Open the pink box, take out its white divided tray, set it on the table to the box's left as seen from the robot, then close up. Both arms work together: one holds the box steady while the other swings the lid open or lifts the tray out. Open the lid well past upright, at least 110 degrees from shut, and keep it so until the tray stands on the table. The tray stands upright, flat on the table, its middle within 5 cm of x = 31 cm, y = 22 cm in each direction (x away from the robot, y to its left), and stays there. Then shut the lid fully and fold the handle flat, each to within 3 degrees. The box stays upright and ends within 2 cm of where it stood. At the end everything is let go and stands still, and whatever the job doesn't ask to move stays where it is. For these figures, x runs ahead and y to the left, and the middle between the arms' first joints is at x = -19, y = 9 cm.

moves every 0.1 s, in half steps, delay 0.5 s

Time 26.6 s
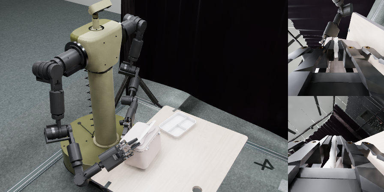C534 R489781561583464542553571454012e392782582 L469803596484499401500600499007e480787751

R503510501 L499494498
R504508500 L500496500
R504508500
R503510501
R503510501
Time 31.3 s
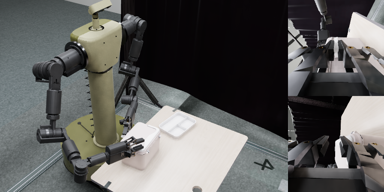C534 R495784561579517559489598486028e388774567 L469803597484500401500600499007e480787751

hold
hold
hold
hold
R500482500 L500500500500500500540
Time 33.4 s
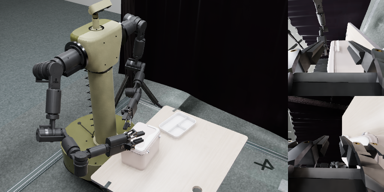C534 R495771560578520560486598485028e389771563 L467801618476501403504600500058e491790772

hold
hold
hold
hold
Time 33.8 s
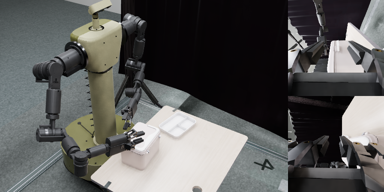C534 R495771560578520560486598485028e389771563 L467801618476501403504600500058e491790772

hold
hold
hold
hold
hold
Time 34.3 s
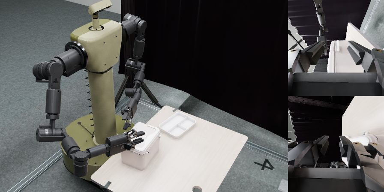C534 R495771560578520560486598485028e389771563 L467801618476501403504600500058e491790772

done
